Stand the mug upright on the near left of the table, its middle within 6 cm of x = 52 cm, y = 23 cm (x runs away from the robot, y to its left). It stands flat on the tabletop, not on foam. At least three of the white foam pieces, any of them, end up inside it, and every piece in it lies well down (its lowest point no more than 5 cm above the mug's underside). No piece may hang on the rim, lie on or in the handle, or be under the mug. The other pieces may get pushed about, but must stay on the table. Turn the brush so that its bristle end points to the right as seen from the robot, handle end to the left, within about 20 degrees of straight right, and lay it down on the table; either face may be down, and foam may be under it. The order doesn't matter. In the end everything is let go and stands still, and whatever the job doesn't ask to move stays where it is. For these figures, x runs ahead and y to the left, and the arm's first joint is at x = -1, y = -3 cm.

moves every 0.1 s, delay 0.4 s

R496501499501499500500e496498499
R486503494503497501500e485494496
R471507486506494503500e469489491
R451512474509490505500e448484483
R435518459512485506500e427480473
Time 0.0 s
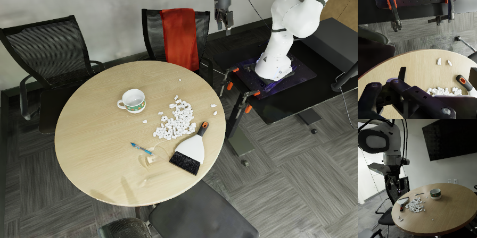C557 R554644469520595476526471408088e657548493

R423528441514480507500e409481461
R418539421514476508500e396487448
R420552401514472508500e390496436
R441543425510479505500e416501448
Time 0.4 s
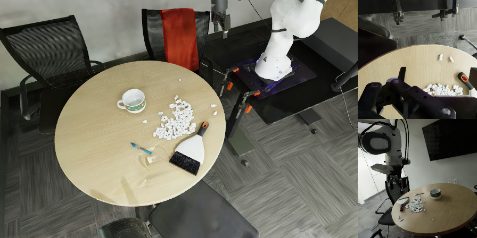C557 R548646464517597481532476408088e651547491

R449551414508477505500e419511442
R458558401506475506500e424521436
R468568380503472507500e427530428
R478554407502478505500e445526444
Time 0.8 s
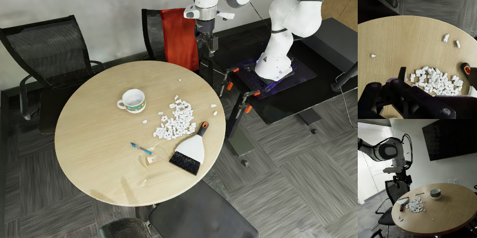C557 R529656440510599495553491416088e629543480

R489560405501479504500e450532441
R497560409500479504500e458536443
R505560408498479504500e464538445
R511555416498482503500e471537450
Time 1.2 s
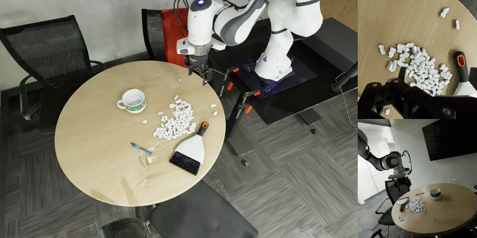C557 R522675406504600502575498433088e607548461

R508541439498487502500e479530463
R498523465499492502500e486519478
R490508484499496502500
R487498494500498502500
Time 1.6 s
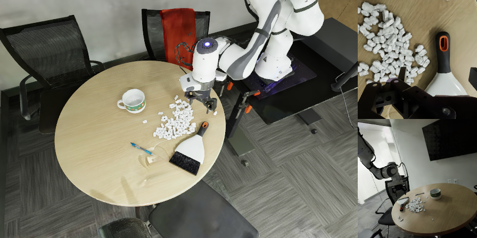C557 R525690384502600501585499447088e597555447

R489495497
R490496499
R492497500
R494498501
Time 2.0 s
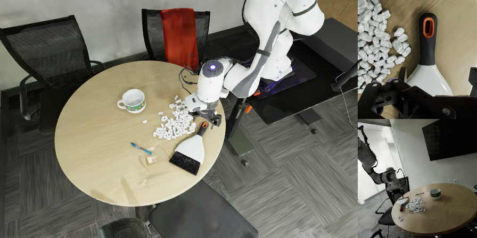C557 R529699372502600500588499453088e593562439

R496499501
R498500501
hold
hold
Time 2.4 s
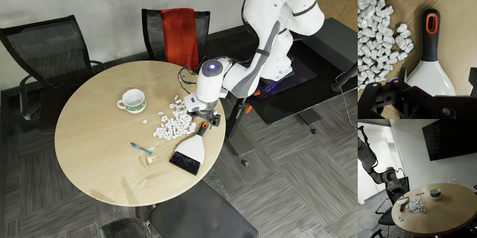C557 R527698371500600500589500454088e593562439

hold
hold
hold
hold
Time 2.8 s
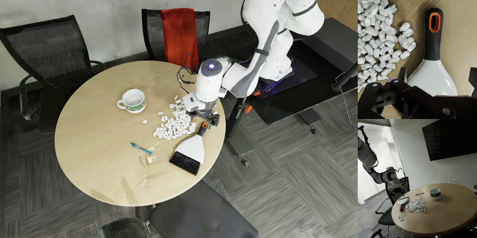C557 R526698371500600500589500455088e593562439

R501512500500500500474
R502525499500500500474
R502537499500500500476
R500545496499500501486
R498535495
R497532493
R496528493
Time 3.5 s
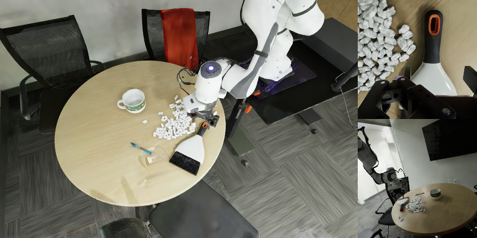C557 R527703373501600502589500455066e591564437

R497525493
R497518493
R497516494
R497514493
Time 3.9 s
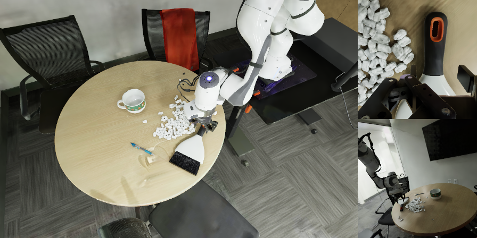C557 R527713373502600502589499455061e588569434

R497513494
R498511494
R498510494
R498510494
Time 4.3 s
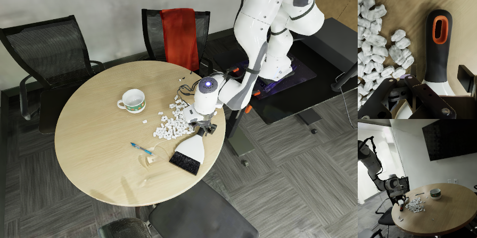C557 R527718372502600502589499455061e586572432

R498510494
R498511494
R499509494
R499506495
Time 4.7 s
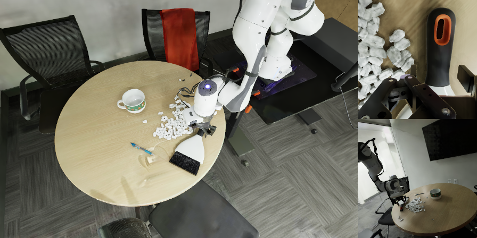C557 R527721372502600502589499455061e585574431

R498503495
R498501495
R498500494
R499501495
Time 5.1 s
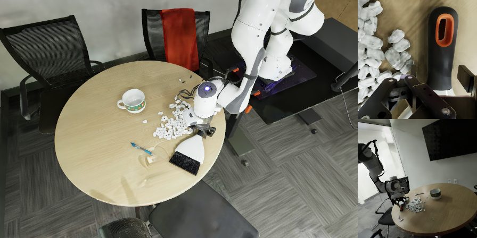C557 R527724372502600502589499455061e584575430

R500501496
R501501498
hold
hold
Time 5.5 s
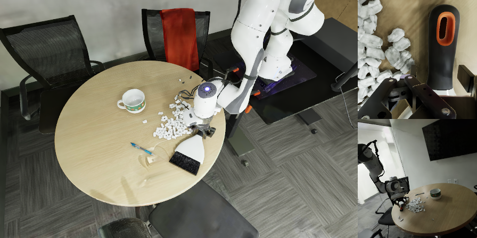C557 R527724372501600501589500455061e584576430

R501499502
R501499502
R501499502
R501499502
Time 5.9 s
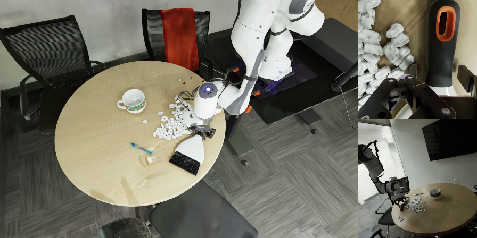C557 R527724370500600500589500455061e584576429

R501499502
R501499501
hold
R500498501
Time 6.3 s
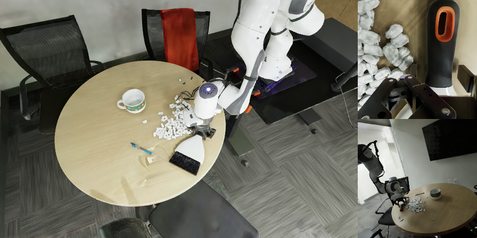C557 R527725370500600500589500455061e584576429

R500498501
R501497502
R502495503
R503495503
R502496502
R502496502
R501497501
R501498501
R501498501
hold
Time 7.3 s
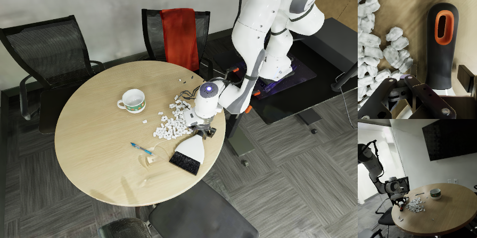C557 R527724371500600500589500455061e584576429

hold
R500499500500500499460
R500500500500500499460
R500500500500500499460
R500500500500500499460
R500500500500500499460
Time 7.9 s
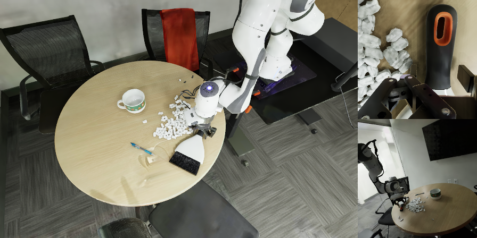C557 R527724371500600500589500455060e584575430

R500501500500500499462
R500501500500500499462
R500501500500500499462
hold
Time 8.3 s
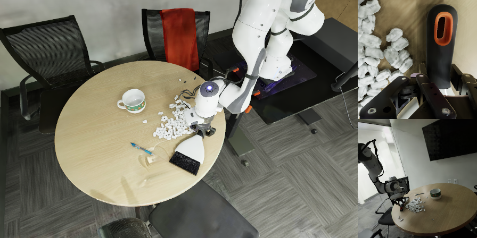C557 R527723371500600500589500455038e584575430

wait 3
R501487499
R501473499
R501462499
R500453498
R501462499
R503475500
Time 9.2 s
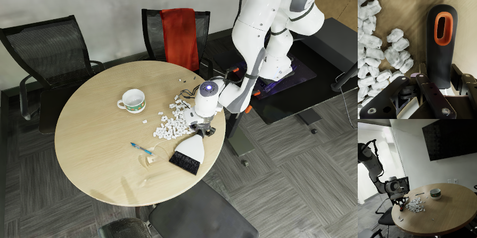C557 R527723372500600500589500454038e585574430

R504488502
R505495502
R504498501
R503497500
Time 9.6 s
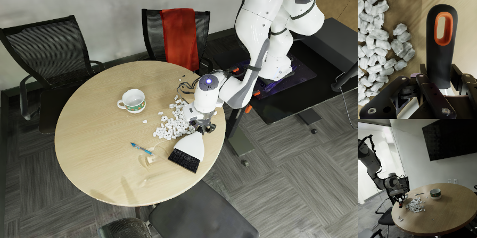C557 R526712371500600501589500454038e587570433

R502496499
R501496499
R500496499
R500498499
